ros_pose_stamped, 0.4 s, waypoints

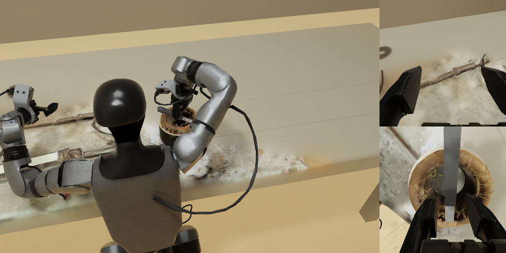R 281 -157 118, 9 14 -99, 77 -63 -2, 37. L 367 272 163, 87 -37 -31, -39 -92 2, 80. Camera -527 -25 853, 70 -15 -70, -20 -98 1
right_pose: {position: {x: 0.2811, y: -0.1572, z: 0.1184}, orientation: {x: -0.901, y: -0.426, z: -0.072, w: 0.043}}
right_gripper: {position: 0.0369}
left_pose: {position: {x: 0.3673, y: 0.2725, z: 0.1627}, orientation: {x: 0.796, y: -0.153, z: 0.572, w: 0.125}}
left_gripper: {position: 0.0798}

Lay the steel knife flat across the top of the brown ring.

right_pose: {position: {x: 0.2806, y: -0.1579, z: 0.1295}, orientation: {x: -0.901, y: -0.426, z: -0.070, w: 0.043}}
right_gripper: {position: 0.0400}
left_pose: {position: {x: 0.3673, y: 0.2725, z: 0.1628}, orientation: {x: 0.796, y: -0.153, z: 0.572, w: 0.125}}
